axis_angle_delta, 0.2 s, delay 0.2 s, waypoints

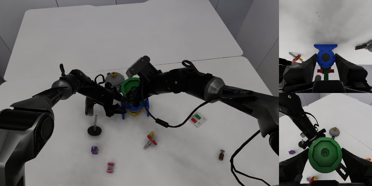R 426 16 168, 49 51 -71, 73 -68 1, 92. L 444 68 44, 2 -64 -77, 100 3 0, 52. Camera 14 44 688, 60 -6 -80, -10 -99 0

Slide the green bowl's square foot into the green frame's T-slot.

right position: 0.7 0.0 0.1; rotation: 0.24 0.46 -0.85 0.2; gripper: 5.1
left position: 0.1 0.0 0.0; rotation: -0.18 -0.70 0.69 0.7; gripper: 1.1
